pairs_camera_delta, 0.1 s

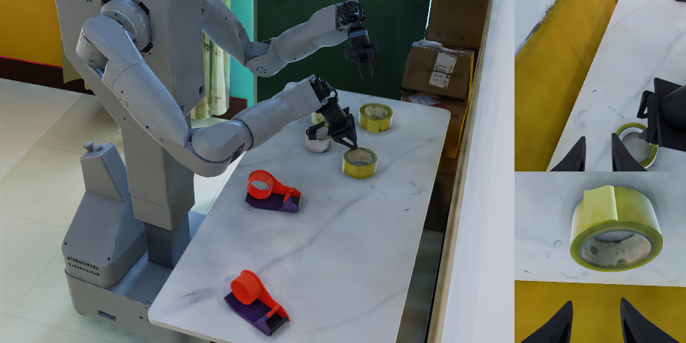R 289 -88 2207, 56 69 45, 15 -62 77, 38. L 322 -277 2148, 15 94 -32, -96 22 18, 20. Base. Head 0 54. Camera 1408, 0 -79 -62

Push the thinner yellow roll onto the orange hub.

R: position x=+5 y=+3 z=-6 rotation rx=-0.1 ry=+0.2 rz=+0.0 grip=+1 | L: rotation rx=+0.0 ry=+0.1 rz=+0.0 grip=+2 | base forward=+0 left=+0 turn_left=+0.0
